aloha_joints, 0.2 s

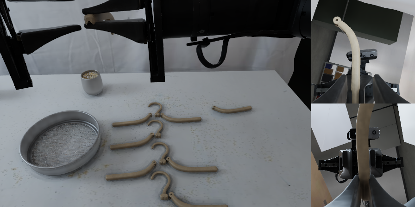R joints 27 89 -75 92 63 7, 266 50 402, 4 100 -7, -25 -6 -97, 11. L joints -2 66 -56 -91 63 -8, 285 94 402, 46 -88 -8, 24 4 97, 28. Camera 2 -16 485, 77 -1 -64, -2 -100 -1
[-0.042, 1.148, -0.977, -1.588, 1.102, -0.147, 0.28, 0.468, 1.555, -1.318, 1.600, 1.106, 0.114, 0.11]

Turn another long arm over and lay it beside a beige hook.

[-0.042, 1.147, -0.976, -1.589, 1.102, -0.147, 0.29, 0.473, 1.554, -1.331, 1.609, 1.110, 0.107, 0.00]
